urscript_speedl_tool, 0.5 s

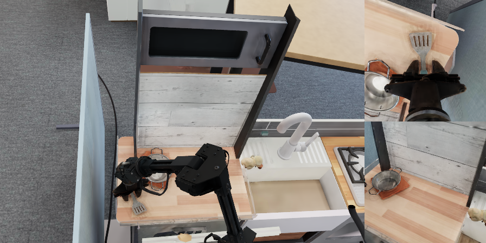R -28 896 407, 3 100 1, -91 3 -41, 26. Camera 913, 10 79 60, 99 -13 0

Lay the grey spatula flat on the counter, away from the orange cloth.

speedl(in_tool([-0.003, 0.001, 0.008, 0.00, -0.01, -0.02]), a=5)
rq_move(177)
